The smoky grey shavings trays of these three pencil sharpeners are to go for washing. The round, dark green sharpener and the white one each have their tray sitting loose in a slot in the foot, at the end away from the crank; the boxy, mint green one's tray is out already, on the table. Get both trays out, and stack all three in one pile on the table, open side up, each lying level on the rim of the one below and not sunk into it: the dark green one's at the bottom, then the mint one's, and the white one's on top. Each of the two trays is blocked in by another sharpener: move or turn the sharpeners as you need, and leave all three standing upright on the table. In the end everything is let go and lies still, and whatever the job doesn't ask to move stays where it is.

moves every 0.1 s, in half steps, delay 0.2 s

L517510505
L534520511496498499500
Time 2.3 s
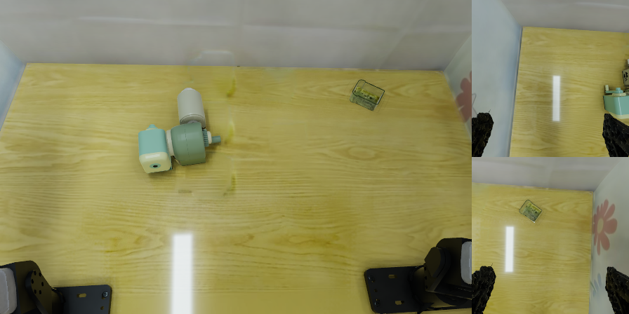C562 R592576335499589546600498505094 L414573325497586550600501505094

L564540524492492498500
L578548532492482498500
L597566539486472496495
L606576545483466495495
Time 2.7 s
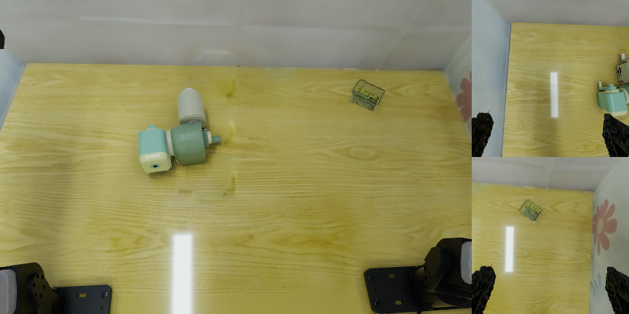C562 R592576335499589546600498505094 L424578327500589546600500501094

L615584550477464494493
L618586547475464493500
L620584545474468495494
L622574546478474496500
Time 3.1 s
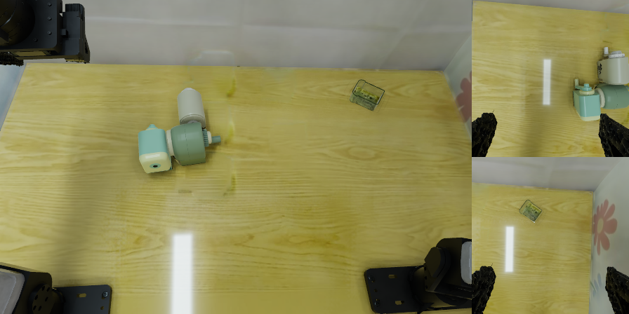C562 R592576335499589546600498505094 L448595334499596529600499510085

L624566554485480496500
L624566554486484496500
L618566555491490495500
L614566554495494495500
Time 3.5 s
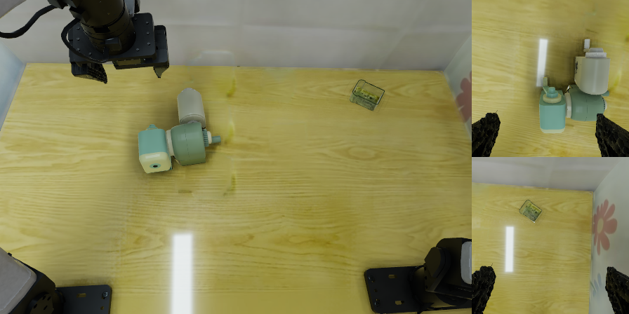C562 R592576335499589546600498505094 L467608341497598518599500515082

L579558528495496496500
L550552507494498500500
L522528496494496500500
L510514492
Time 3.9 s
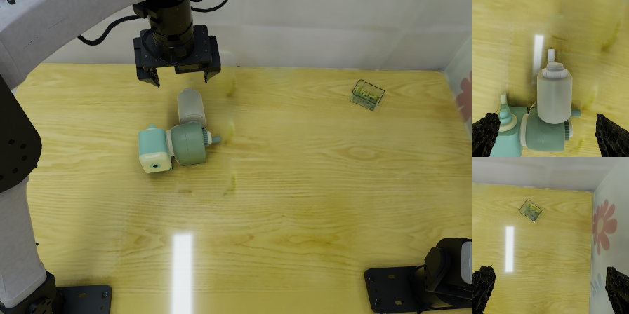C562 R592576335499589546600498505094 L481619347497599514599501515082

L506510491
L506510491
L506510491
L506510491
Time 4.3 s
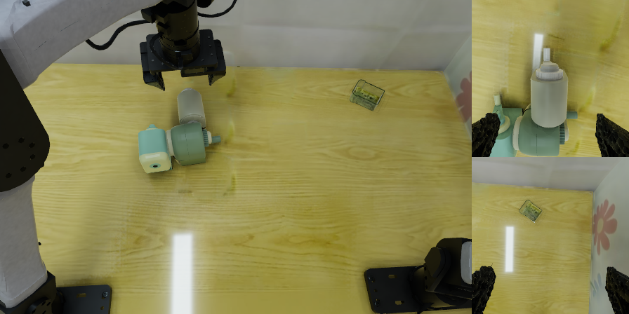C562 R592576335499589546600498505094 L481619347497599515599500516082

L506508491
L504504495
L503498497
L501496498
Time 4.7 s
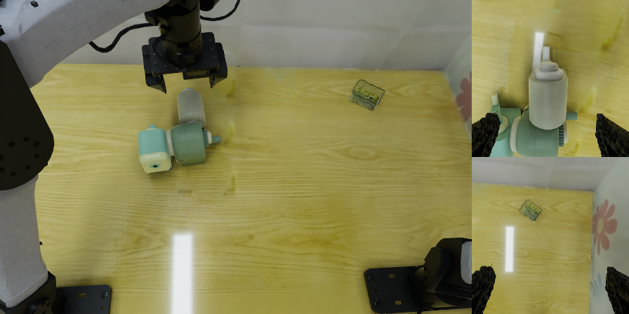C562 R592576335499589546600498505094 L482621347497599513599501517082

L500496500
L499496498
L497498497
L497500495
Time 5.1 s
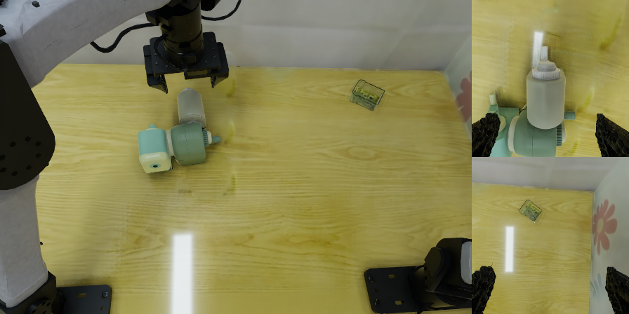C562 R592576335499589546600498505094 L482621347497599514599500517082

L497500495
L497500497
hold
hold
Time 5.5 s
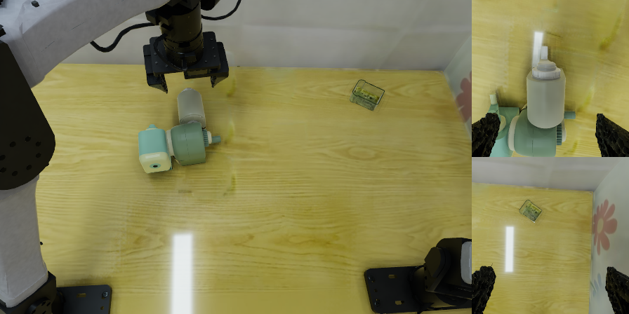C562 R592576335499589546600498505094 L482621347497599513599501517082

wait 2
L500530500
L498558499500502500500
L499580502502502499500
L504584507505504497500
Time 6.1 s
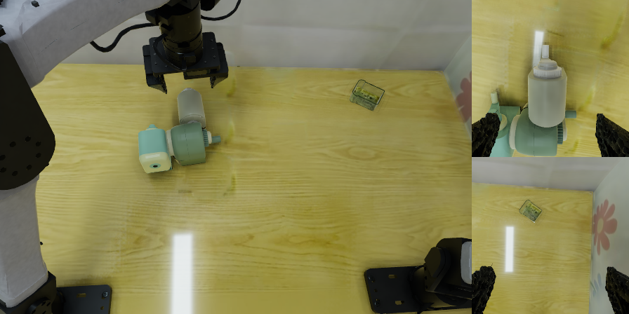C562 R592576335499589546600498505094 L481623346496599512599502517082

L511564520510502494500
L513550522512502493500
L508542517510502494500
L502540509505502497500
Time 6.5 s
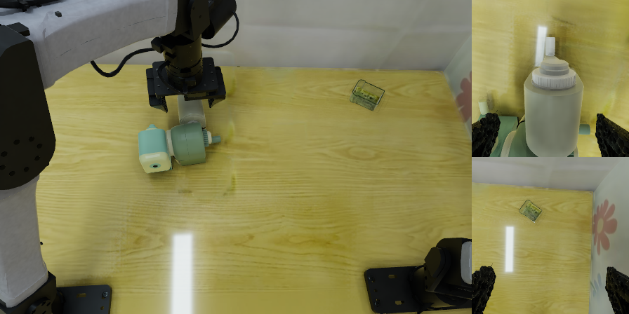C562 R592576335499589546600498505094 L481634345496599511599502517082

L502528507504502499487
L502520507504502499487
L501518504502502499493
L499516502
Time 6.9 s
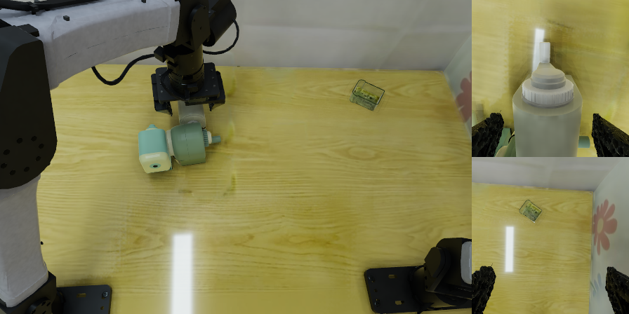C562 R592576335499589546600498505094 L482637346497599512599501517070

L498518501
L498516501
L498512501502502501491
L499506504502502499491
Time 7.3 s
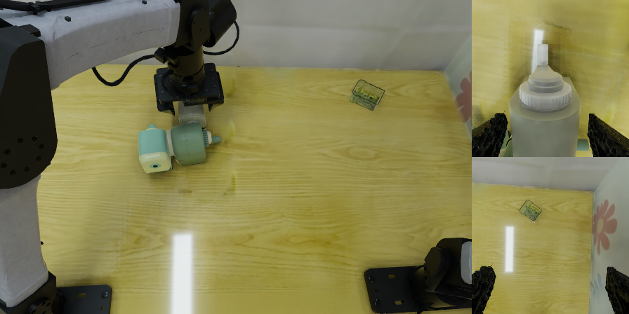C562 R592576335499589546600498505094 L481638346497599512599501517070

L499502504502502499495
hold
hold
hold
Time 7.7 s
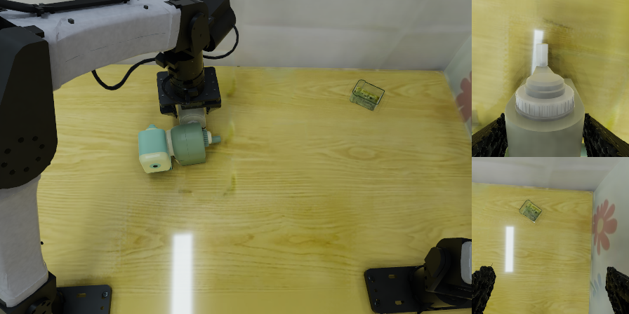C562 R592576335499589546600498505094 L482639346497599513599501515061

L499496498500500500481
L501498498500500500481
L500496500500500500490
L498496499500500500493
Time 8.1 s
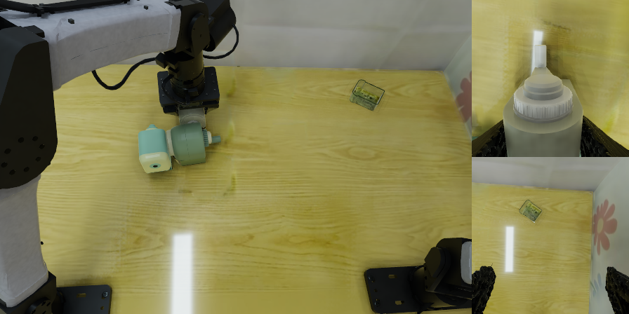C562 R592576335499589546600498505094 L482639346497599513599501515049

L498496499500500500493
L500496500500500500493
L499488512
L496478524
L492476531500534500490
L486476536500568500490
L481486524498600501504
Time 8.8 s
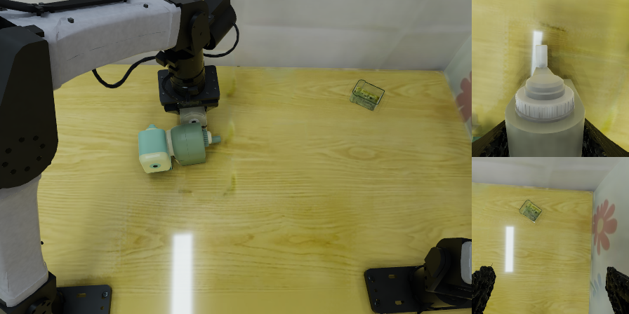C562 R592576335499589546600498505094 L482637348499599514599500511049

L483490516498618501500
L489490511498630501490
L492488508498636499490
L490488506499632498504
